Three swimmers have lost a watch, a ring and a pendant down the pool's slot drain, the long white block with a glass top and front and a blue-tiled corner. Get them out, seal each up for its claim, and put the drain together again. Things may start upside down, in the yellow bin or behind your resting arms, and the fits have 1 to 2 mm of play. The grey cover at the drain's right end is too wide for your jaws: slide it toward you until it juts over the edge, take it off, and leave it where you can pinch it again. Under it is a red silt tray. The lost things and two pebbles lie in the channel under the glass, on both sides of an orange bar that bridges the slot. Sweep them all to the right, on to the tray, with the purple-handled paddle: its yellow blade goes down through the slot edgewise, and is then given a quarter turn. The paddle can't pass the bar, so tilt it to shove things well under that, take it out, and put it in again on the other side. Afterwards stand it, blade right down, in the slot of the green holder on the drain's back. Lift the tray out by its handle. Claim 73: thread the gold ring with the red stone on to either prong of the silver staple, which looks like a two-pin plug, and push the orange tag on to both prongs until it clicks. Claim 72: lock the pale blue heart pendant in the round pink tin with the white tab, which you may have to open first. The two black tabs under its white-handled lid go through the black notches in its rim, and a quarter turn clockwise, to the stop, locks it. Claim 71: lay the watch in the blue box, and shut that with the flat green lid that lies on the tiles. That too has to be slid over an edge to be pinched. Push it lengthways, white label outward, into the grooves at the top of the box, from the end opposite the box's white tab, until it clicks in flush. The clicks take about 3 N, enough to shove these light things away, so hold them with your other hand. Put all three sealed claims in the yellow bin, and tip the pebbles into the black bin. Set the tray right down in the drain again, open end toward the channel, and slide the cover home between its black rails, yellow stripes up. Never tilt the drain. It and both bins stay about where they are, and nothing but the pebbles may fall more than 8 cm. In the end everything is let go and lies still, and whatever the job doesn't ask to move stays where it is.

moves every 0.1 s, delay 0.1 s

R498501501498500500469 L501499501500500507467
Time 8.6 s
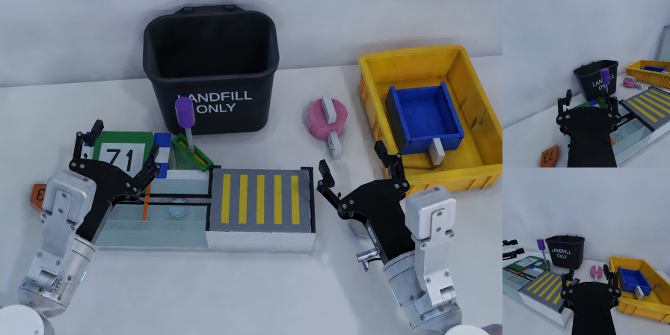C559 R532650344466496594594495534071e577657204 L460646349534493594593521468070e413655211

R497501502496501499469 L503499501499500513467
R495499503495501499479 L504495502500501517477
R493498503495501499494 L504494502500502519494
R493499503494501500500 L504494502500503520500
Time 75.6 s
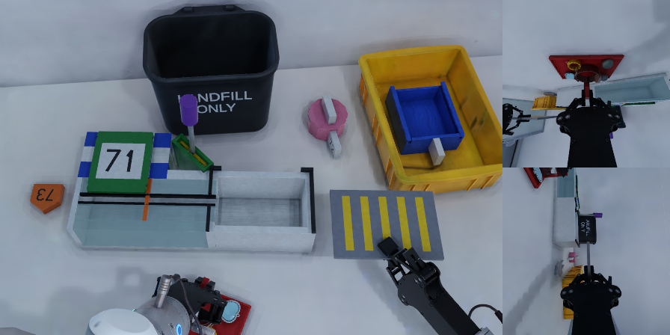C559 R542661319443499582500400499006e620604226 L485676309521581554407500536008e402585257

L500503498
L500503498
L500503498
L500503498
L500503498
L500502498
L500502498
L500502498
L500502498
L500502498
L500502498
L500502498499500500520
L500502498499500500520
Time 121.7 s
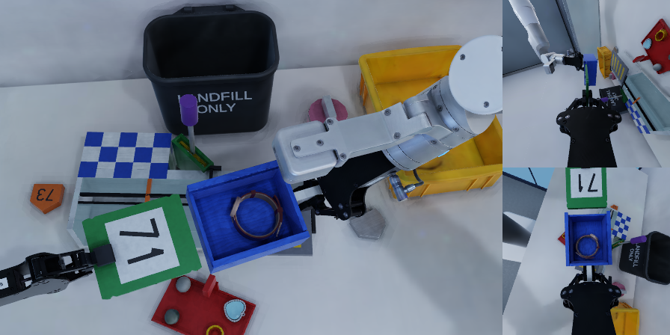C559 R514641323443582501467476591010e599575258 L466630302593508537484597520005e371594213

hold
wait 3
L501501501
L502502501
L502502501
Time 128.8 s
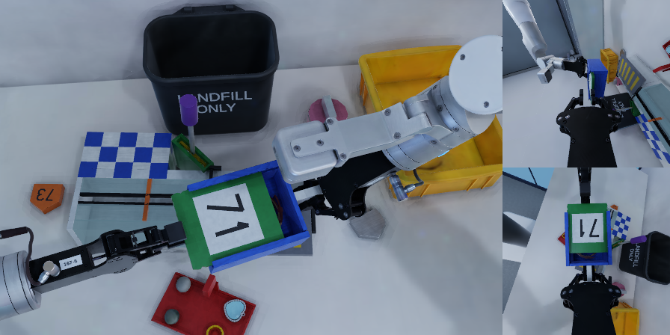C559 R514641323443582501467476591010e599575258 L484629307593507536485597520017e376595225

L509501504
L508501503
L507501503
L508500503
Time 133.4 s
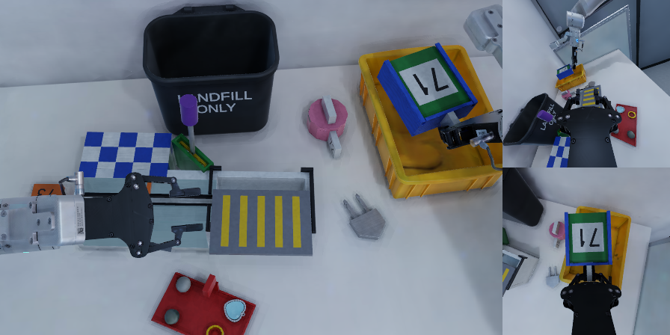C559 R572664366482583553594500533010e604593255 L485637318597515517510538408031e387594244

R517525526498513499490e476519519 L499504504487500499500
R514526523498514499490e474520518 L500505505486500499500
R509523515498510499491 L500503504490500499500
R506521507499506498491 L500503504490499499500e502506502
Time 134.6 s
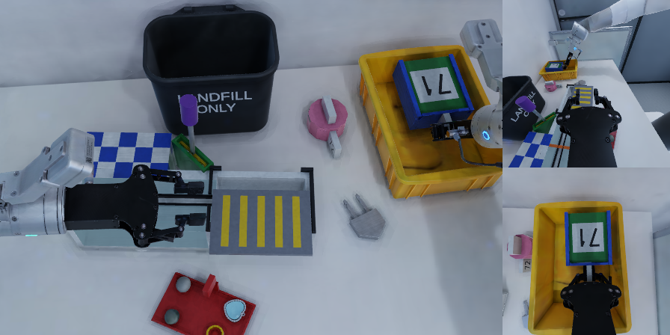C559 R576681374491584554599500516010e592602263 L486640321598518511511503401031e390596247

R505509499 L499501502496500500500
R506508500 L499501502496500500500
R505505500
R505502499
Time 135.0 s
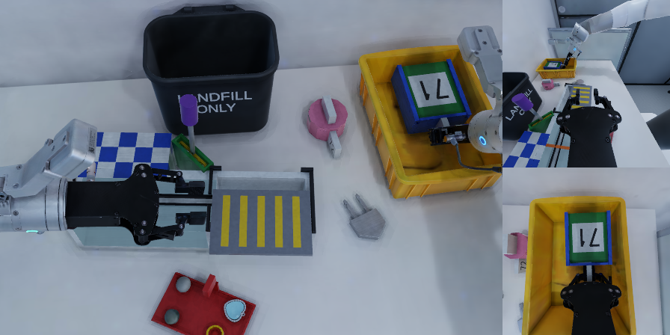C559 R576683374491584553599500516010e591603263 L486640321598518510511498401031e391596247

R505501499
R505501500
R506501500
R506501500
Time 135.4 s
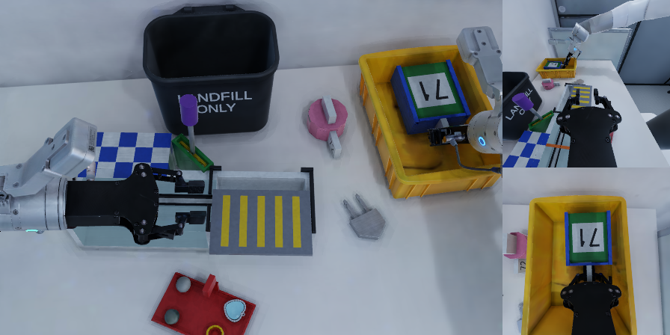C559 R576683374491584553599500516010e591603263 L486640321598519511511498401031e391596248

R505501500
R505501500
R505501499
R505501499
R505501500
R506501500
R506501500
R505501500499501498514
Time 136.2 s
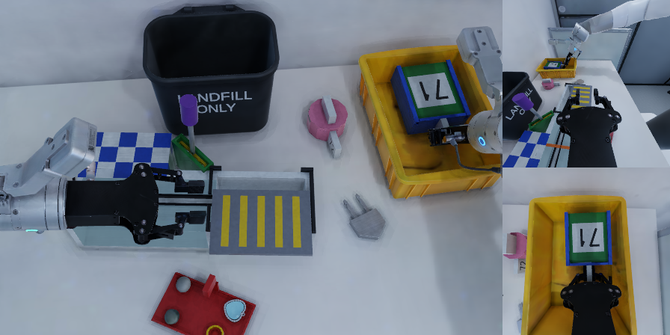C559 R576683374491584553599500516010e591603263 L486640321598519511511498401031e391596248

R505501500499501498514
R504500500500501499512
R506499499
R506500499
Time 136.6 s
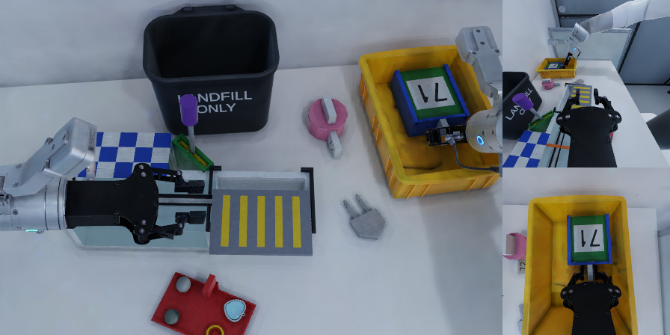C559 R576683374492584553599500515022e591603264 L486640321598519511511498401031e391596248

R506501499
R505501499
R506488498
R506474496
R507464497
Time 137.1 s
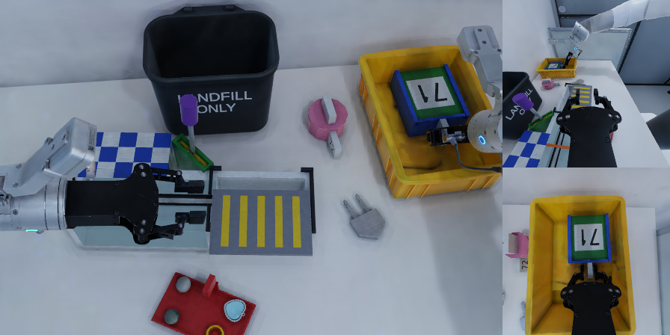C559 R576677373492585553599500515022e594600262 L486640322598519511511498401031e391596248

R506463497
R490466496503499501500
R475468496505499502500
R467480494505498502500
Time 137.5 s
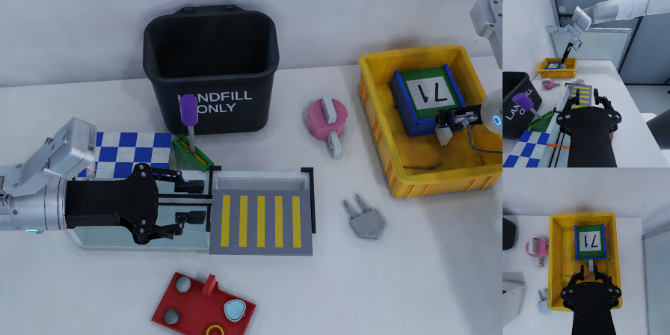C559 R571666372490583555599502515022e598597260 L486640322598519511511498401031e391596248

R467490494505499501500
R468497493503499500500
R479501494
R478503495502499500500e498512499
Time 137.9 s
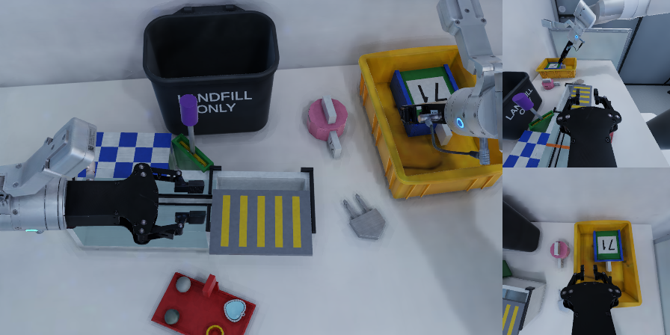C559 R558662370487579559598503517022e599599259 L486640322598519511511498401031e391596248

R474505494503500500500e497515499
R464509490503498500500
R477507493
R480513495501499499500
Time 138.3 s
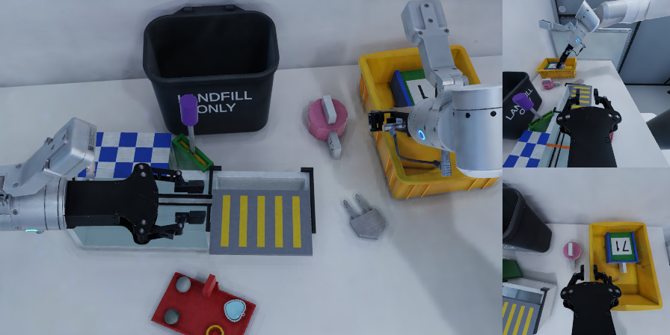C559 R546663368486577563598503519022e597603259 L486640322598519511511498401031e391596248

R481517498502500499500
R476520496502499498500
R483518497502499498500
R489517499
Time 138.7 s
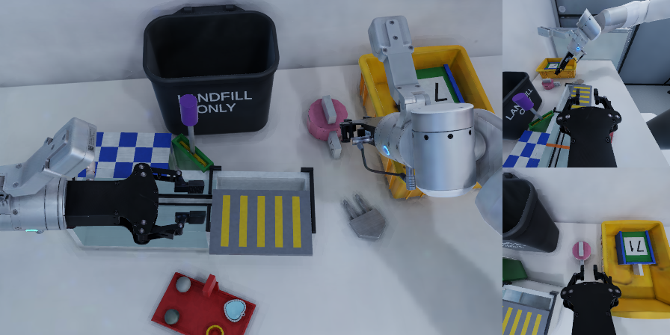C559 R537669368486574566598502519022e593606261 L486640322598519511511498401031e391596248

R496516500
R499514501501500498500
R500512502
R500512501
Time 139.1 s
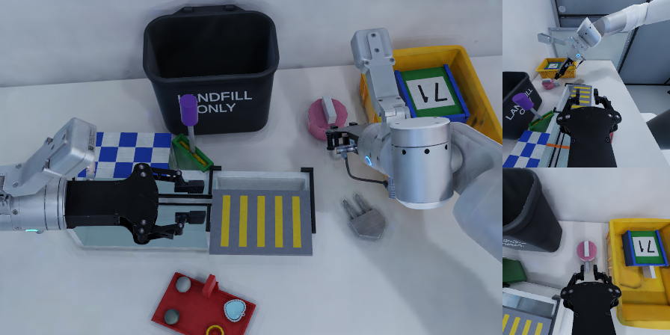C559 R535673369486573566598501520022e591608262 L486640322598519511511498401031e391596248

R501511501
R501510501
R501510501501500498500
R502508500
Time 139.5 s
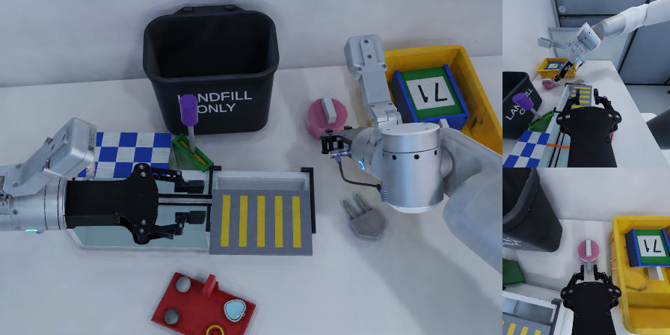C559 R533675370486573567598500520022e590609262 L486640322598519511511498401031e391596248

R503507499
R504504500
R504503500
R504503500
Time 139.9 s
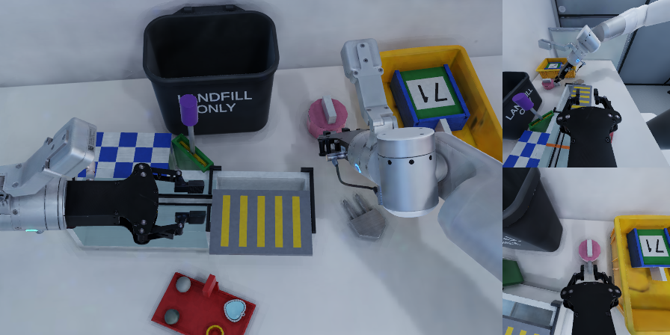C559 R533676369487573567598500520022e589610262 L486640322598519511511498401031e391596248

R504503500
R504503500
R505503500
R505503500
R504502500
R504502500
R504502500
R504502500
R502501500
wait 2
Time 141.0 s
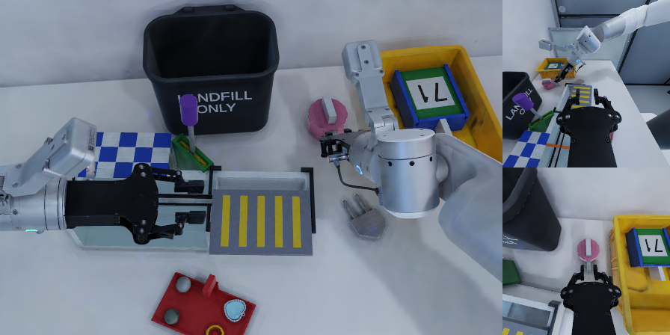C559 R534677369487573567598499519022e589610262 L486640322598519511511498401031e391596248

hold
R500507502499500500507
R500513504499500501507
R499514504499500501505
R499510503
R498507503
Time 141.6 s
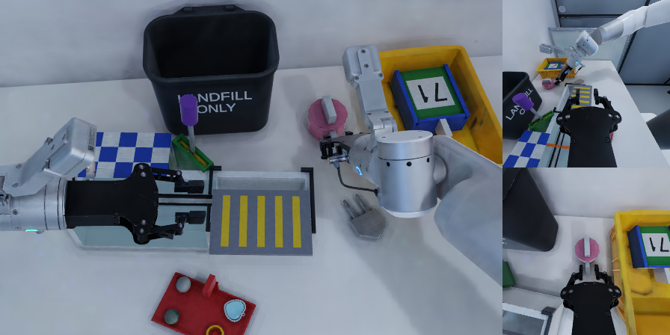C559 R535681371487574566598500519028e587611263 L486640322598519511511498401031e391596248

R497507502
R498508502
R498508502
R498507502
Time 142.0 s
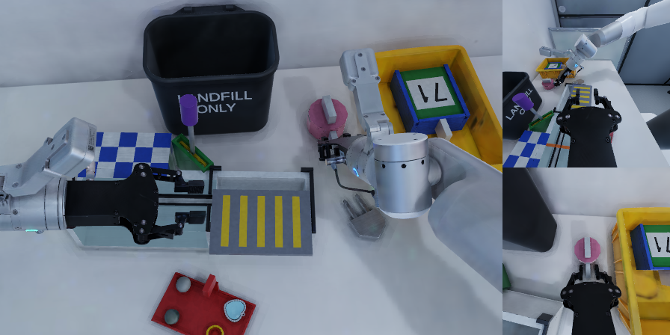C559 R534684372487574566598500519028e585612264 L486640322598519511511498401031e391596248

R498505501
R498502501
hold
hold
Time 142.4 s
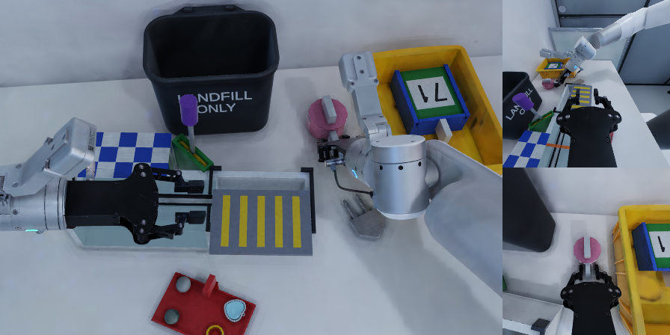C559 R534685372487574566598500519028e584613264 L486640322598519511511498401031e391596248

hold
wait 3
R500500500500500500471
R500500500500500500471
R500500500500500500482
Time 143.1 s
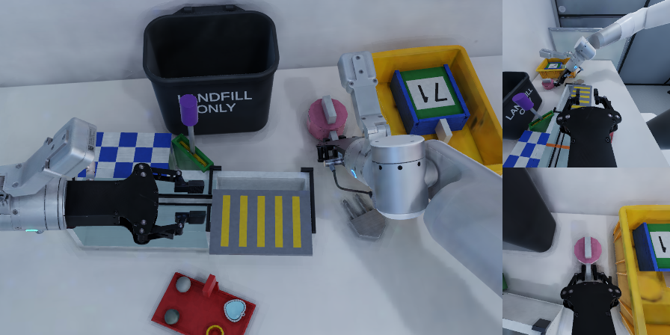C559 R534685372487574566598500519010e585612264 L486640322598519511511498401031e391596248

R500500500500500500491
R500500500500500500491
R500500500500500500491
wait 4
R500487500 L502500500
R500474500 L503500500
R499463502501498500491 L504500500
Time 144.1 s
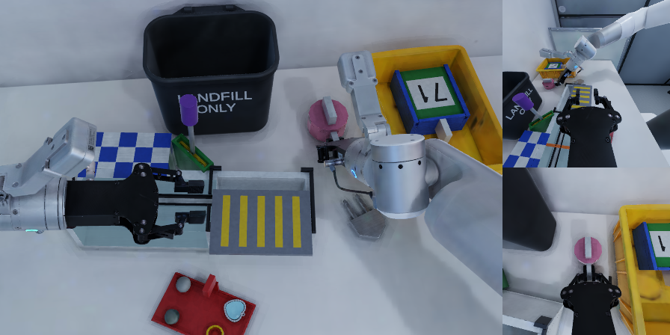C559 R534680371487575565598500520010e586610264 L486640322598519511512498401031e391596248

R498461501501497500491 L506500499
R497467497500490500491 L507500499
R495472493499484500491 L508500499
R496477488498483499491 L508500500
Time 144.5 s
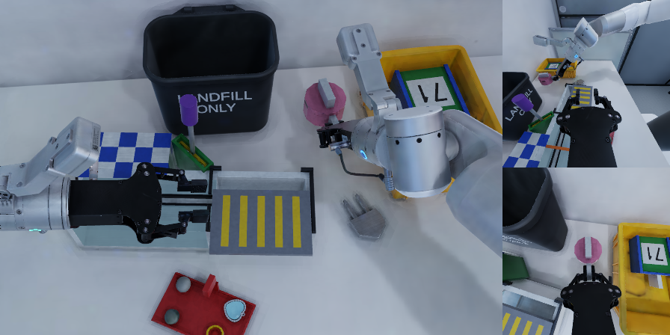C559 R531670369476576561593501536010e591604263 L487640322598519511512498401031e391596248

R493479485498483499491 L508500500
R491481482499482499491 L508500500
R491482481499482498491 L508499500
R491485479498482498491 L508499500
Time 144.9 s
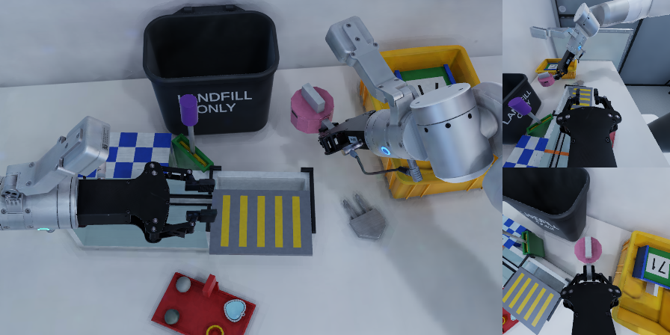C559 R527664362464578551582501557010e594599262 L489640322598519511512498401031e392596249

R489486479498482498491e505490498 L509499500
R491489479499483498491e504491498 L510498500
R489490479499483499491 L510498500
R491492481499482498491 L509498500
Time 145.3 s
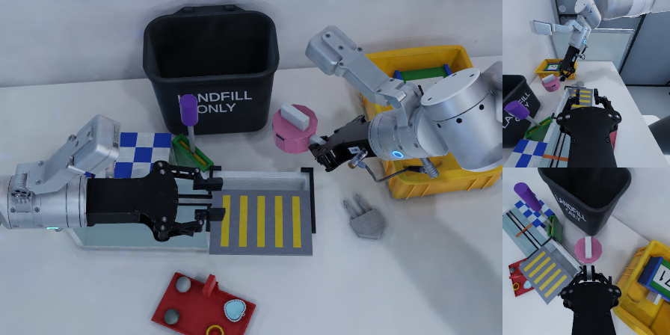C559 R522661351453581536562501579010e596593262 L492640322598519511512498401031e393597250

R492493482499482497491 L509498500
R493494484499483497491 L509498500
R493494484499482497491 L509499500
R494495484499482497491 L509500500
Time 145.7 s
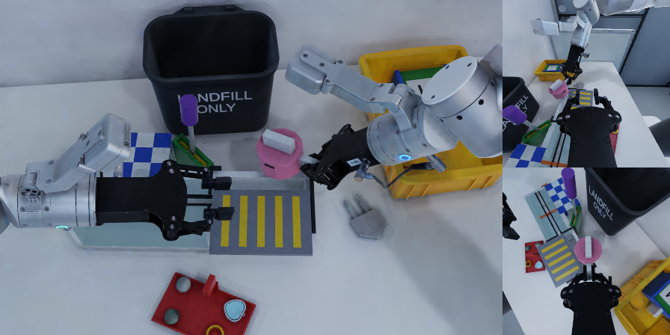C559 R519660343449583520539501592010e594589263 L495640323598519511511498401031e394597251

R494495485500483497491 L508501500
R493495484500483497491 L506503500
R493494482500482497491 L505503500
R493493482500483497491 L505503500
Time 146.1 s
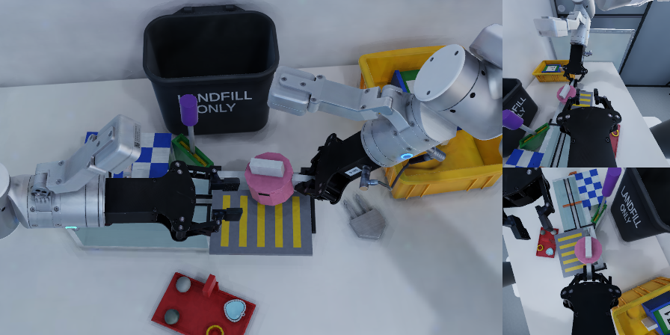C559 R516659335449586506514501599010e592585265 L496641323598519511511498401031e395597252

R494493484500486497491 L504503500
R495493487501489498491 L504503500
R497495493501494499491e499500500 L503501501
R497496494500496499491 L503501500
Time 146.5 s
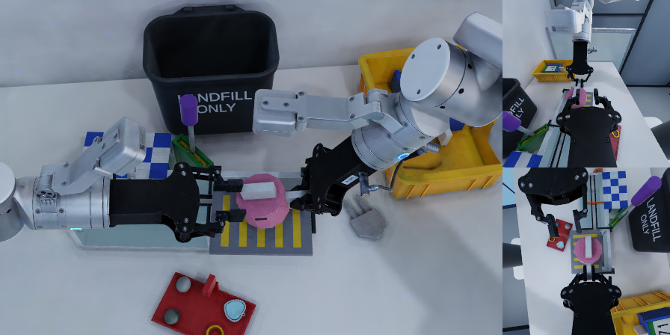C559 R515657331452587500501501600010e590583265 L497641323598519511511498401031e396598252

R496497492500495500491 L502501500
R496497491500495499491 L502501500
R497496492500495499491 L502501500
R496496493500495499491 L503501500
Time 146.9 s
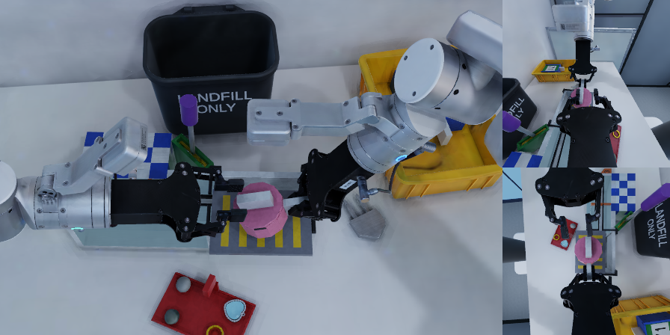C559 R514656328453588497495501600010e590583266 L497642323598519511511498401031e396598252

R496496494500495499491 L503502499
R497497495500496500491 L503501499
R498497498 L502501500
Re500494499 L502501499
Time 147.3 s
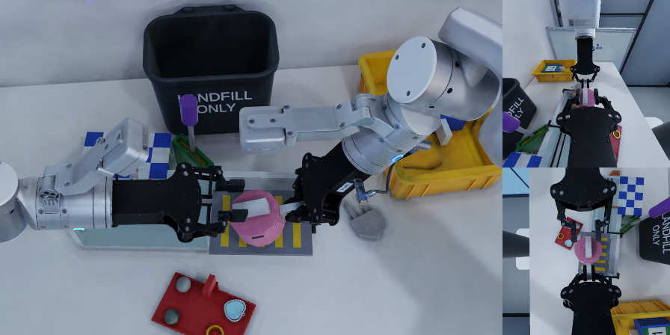C559 R513656326453588494490501599010e589582266 L498642323598519511511498401031e396598252

Re500494499 L502501499
R500498501 L502500499
R499498500 L502500499
R498498500 L502500499
